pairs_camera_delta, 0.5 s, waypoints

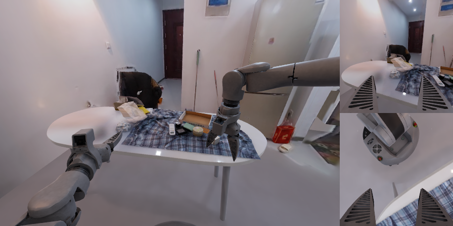R 235 179 635, 1 89 46, -73 -30 61, 119. L -277 92 589, -15 -29 94, 99 -8 14, 119. Base. Camera 605, -1 -89 -46

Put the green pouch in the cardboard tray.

R: position x=+0 y=+0 z=+0 rotation rx=-0.3 ry=+0.1 rz=+0.4 | L: position x=+1 y=-1 z=+0 rotation rx=+0.3 ry=+0.0 rz=+0.2 | base forward=+25 left=-8 turn_left=+1.2
